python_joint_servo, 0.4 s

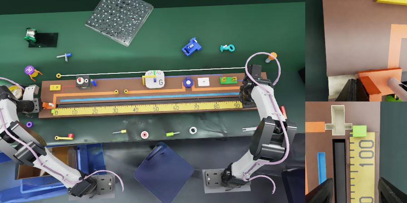R joints -13 111 77 -52 19 77, 348 -445 74, 0 -34 -94, -100 1 -1, 48. L joints 40 131 101 -57 21 38, 379 551 42, 26 -24 -93, 0 -97 25, 0. Camera 81 24 1084, 27 -1 -96, -5 -100 0
right.servo_j([-0.225, 1.932, 1.344, -0.900, 0.339, 1.344])
right.gripper.move(0.048)
left.servo_j([0.700, 2.286, 1.763, -1.003, 0.364, 0.664])
left.gripper.move(0.000)

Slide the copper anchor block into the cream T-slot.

left.servo_j([0.717, 2.312, 1.817, -1.049, 0.366, 0.687])
